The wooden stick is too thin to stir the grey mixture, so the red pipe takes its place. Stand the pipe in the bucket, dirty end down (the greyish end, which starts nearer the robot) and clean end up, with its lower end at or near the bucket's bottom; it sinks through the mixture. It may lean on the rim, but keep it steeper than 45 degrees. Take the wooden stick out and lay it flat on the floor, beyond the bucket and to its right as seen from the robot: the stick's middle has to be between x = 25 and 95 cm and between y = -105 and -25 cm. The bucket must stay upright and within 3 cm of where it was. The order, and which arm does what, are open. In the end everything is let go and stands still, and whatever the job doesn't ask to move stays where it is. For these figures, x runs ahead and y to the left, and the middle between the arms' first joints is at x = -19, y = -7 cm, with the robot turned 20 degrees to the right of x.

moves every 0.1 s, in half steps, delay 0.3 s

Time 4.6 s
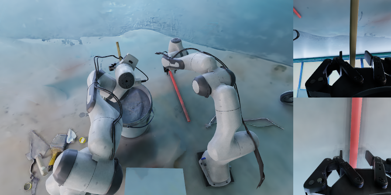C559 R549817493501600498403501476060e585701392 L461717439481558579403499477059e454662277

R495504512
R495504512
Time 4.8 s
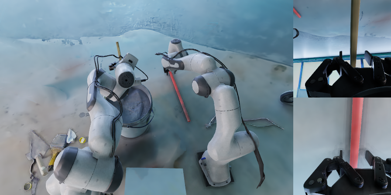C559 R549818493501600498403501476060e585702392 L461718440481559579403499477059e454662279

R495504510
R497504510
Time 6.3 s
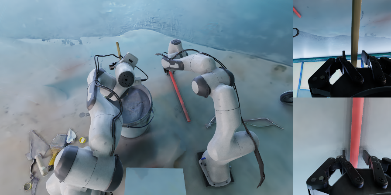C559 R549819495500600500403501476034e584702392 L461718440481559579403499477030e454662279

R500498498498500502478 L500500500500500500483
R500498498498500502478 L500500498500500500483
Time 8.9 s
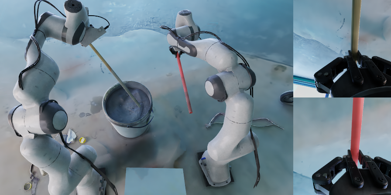C559 R555750482503600499400503493021e591670369 L406702468487592538429518432016e398663326

R505414454508528497490 L497566540483480479490
R503438464506526496490 L508556531487484487490
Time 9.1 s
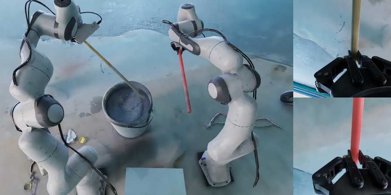C559 R555737478503600501400503499021e592666364 L400707472493595532437521425016e393669333

R506470478504520496490 L515530519490492493490
R509490489504514494490 L517512509494496498490
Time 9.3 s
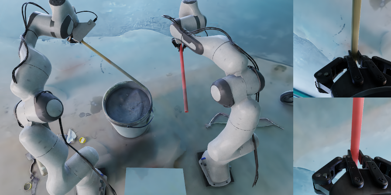C559 R555728474503600502400503505021e593663360 L398714475498596528444522420016e391673339

R510502495504510494490 L518498501
R512506497502510494490 L514494497
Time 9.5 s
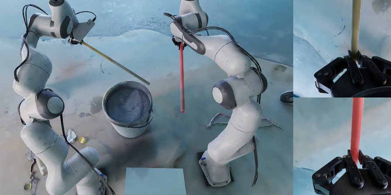C559 R554724472503600503400503508021e593662357 L397718478499597526448522417016e390677342

R512506497502508494490 L514496495
R512506497502508494490 L514498495496504502490
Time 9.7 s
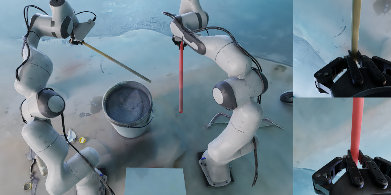C559 R554724472503600503400503509021e593662357 L398718478500597526450523417016e391678343

R510504497504506496490 L514500497
R508502499504504496490 L508500499
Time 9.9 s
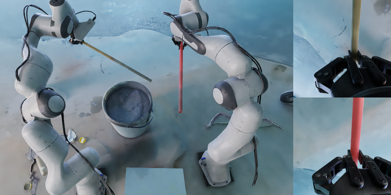C559 R554724472503600503401503510021e593662357 L398718478500597526450522416016e391678344

R506500500
R502498502
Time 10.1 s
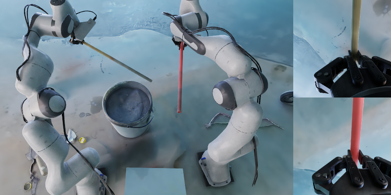C559 R555725472504600503401504512021e593662357 L399717478500597525449521416016e392678344

hold
hold
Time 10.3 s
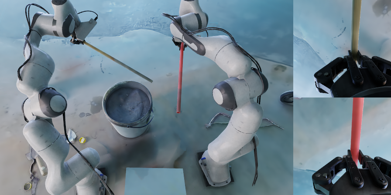C559 R556725471506600503401505513021e593661356 L400717478499597524449521416016e392678344

hold
hold
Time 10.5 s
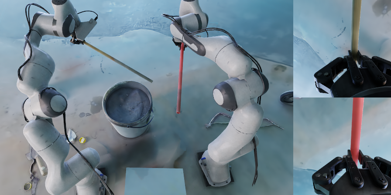C559 R556724471506600504401505513021e593661355 L399717478499597524449521416016e392678344

hold
hold
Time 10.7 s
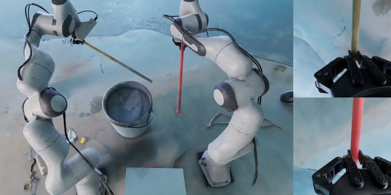C559 R556724471506600505401505513021e593661355 L399717478499597524449521417016e392678344

hold
hold
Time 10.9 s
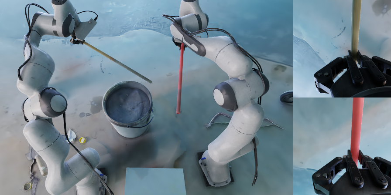C559 R556725471506600505401505513021e593661355 L399717478499597524448520417016e392678344

R494482496500502500490 L504520506498496500490
R489466489502506500490 L505538512498490500490
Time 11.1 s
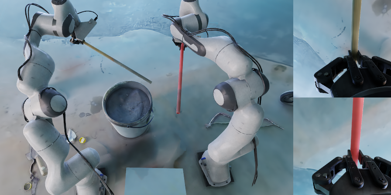C559 R556725471506600505401505513021e593661355 L399717478499597524448521417016e392678344

R472438476506514500490 L515576521496484502490
R458414467510520499490 L524606530494478504490
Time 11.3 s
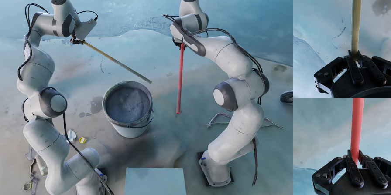C559 R555724471505600505401505514021e593661355 L399718478499597524448520417016e392678345

R435402455516528499490 L538636533494476506490
R417398450520534497490 L548654533495474508490
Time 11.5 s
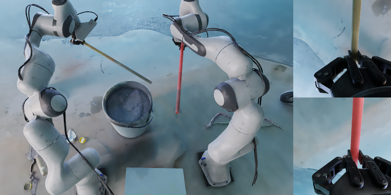C559 R554722471505600507401504516021e593660354 L399721478499597522450519416016e392679346

R403410447524536498490 L558658528494474506490
R395424447526538496490 L565656521494476504490e529540540
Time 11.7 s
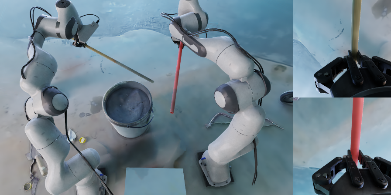C559 R550715469506599511402503522021e593659351 L401730479498598519453516413016e393682348

R394442444531536492490 L569650517494476502490e531542538
R394456442535534488490 L573646511494474500490
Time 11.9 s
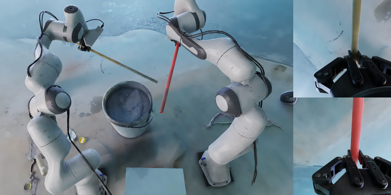C559 R543708465507598518405501531021e593658347 L406743481496599515458512410016e394685352

R394470432541528485490 L578644505492474495490
R399482423545522483490 L578644505492474493490
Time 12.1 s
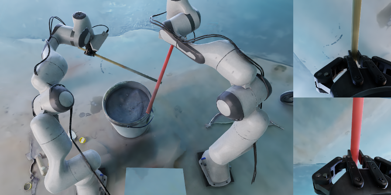C559 R534702461510596525408500539021e591657344 L411755482495599512462509408016e396689355

R406504411548516479490 L576646505494474494490
R412518406548510477490 L576648505494474494490
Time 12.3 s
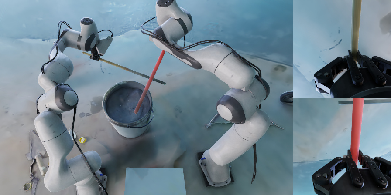C559 R526699456516592534411498546021e590656341 L417766481495600508467506406016e398693358

R421548402546506475490 L576646505496476494490
R427572401544504475490 L576644507496476494490e542568535
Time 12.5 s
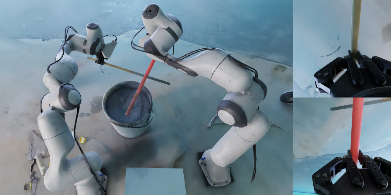C559 R517698450523586545413497550021e588656338 L422777481497600504472503404016e400697361

R446588412536504478490 L565628511500478496490e542564529
R459596425529504482490 L557612512500480496490
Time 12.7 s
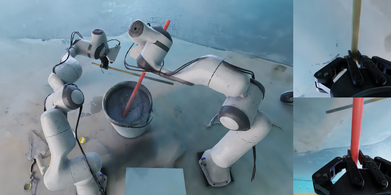C559 R509700442528578556414496550021e587656335 L428789479498600501477501403016e402702363

R474588448521504485490 L543586513502484498490
R482580465515504487490 L531570514504486496490
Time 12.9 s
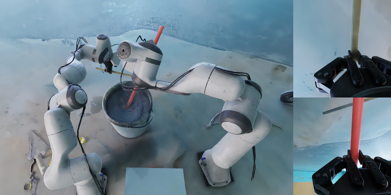C559 R501708432533568565413495550021e585656333 L434802478500600499482499402016e405708366

R489564479511504491490 L521552516504488498490
R493552485507504492490 L515542515504490498490
